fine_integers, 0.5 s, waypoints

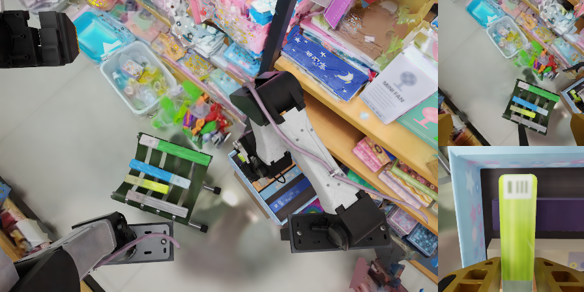R 216 -96 -296, 18 12 -98, 54 -84 0, 24. L 275 277 326, 52 1 -85, 0 -100 -1, 93. Camera -2 27 704, 28 -2 -96, -6 -100 0
21639,-9575,-29596,-29396,-8639,-3181,2371,27546,27667,32606,-30130,15,-8436,9327

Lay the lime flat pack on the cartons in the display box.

21495,-9564,-29591,-29396,-8638,-2956,3871,27545,27667,32606,-30119,14,-8445,9396
